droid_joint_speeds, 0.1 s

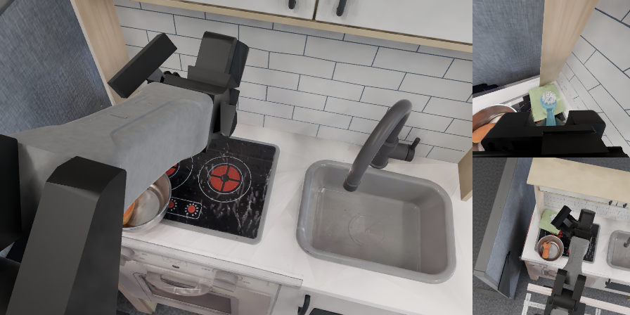R joints -4 104 70 -22 -42 -60, 432 56 144, 45 64 -62, 88 -44 19, 18. Camera 77 -130 648, 54 13 -83, 23 -97 0

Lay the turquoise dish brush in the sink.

[0.00, 0.00, 0.00, 0.00, 0.00, 0.00, 0.94]
